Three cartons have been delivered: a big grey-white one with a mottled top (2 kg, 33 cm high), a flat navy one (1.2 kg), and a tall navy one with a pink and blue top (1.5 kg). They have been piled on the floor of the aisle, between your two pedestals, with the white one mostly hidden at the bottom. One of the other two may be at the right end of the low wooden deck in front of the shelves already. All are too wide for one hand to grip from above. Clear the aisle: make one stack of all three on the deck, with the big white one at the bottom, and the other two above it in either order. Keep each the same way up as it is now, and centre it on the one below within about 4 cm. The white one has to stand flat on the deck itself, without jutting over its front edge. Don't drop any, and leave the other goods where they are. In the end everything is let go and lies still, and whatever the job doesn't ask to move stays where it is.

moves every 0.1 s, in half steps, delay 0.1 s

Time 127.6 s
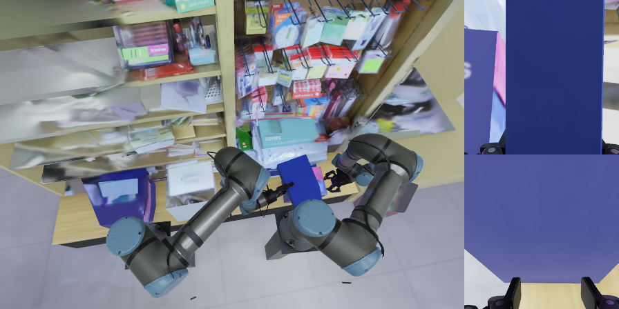C562 R636866385427568496493499600060 L581821370591491541493400493066

L504470504503500494490
L504474504
L504480502
L504486502
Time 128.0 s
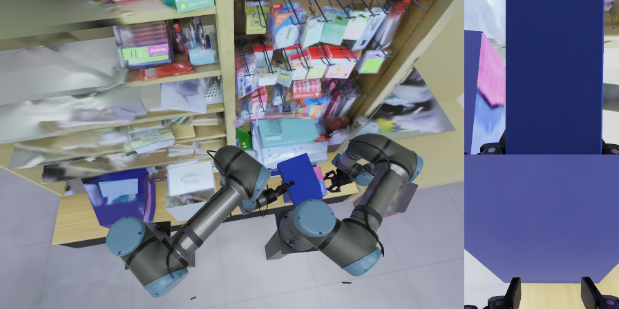C562 R636866385427568496493499600060 L581818370590489541491401493066

L504488502
L504490502
L504492502
L504492502
L504494502
